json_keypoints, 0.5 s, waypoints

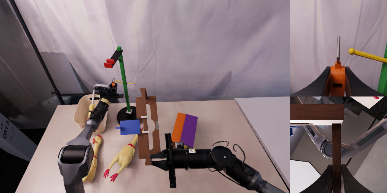R 143 38 379, 10 97 -22, -86 -3 -52, 9. L 612 223 308, 97 -26 3, -26 -97 1, 18. Camera -63 51 894, 70 -1 -71, -3 -100 -2
{"right": {"points": [131.6, -78.2, 405.7, 155.7, 38.7, 386.4, 130.9, 37.8, 371.5]}, "left": {"points": [495.6, 254.2, 304.7, 606.7, 205.1, 307.9, 616.4, 241.5, 307.4]}}

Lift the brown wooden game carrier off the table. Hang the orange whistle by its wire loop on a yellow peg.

{"right": {"points": [131.5, -78.2, 405.6, 151.7, 38.5, 384.0, 134.6, 37.9, 373.7]}, "left": {"points": [491.0, 235.4, 304.8, 604.3, 195.0, 308.0, 609.5, 214.3, 307.8]}}
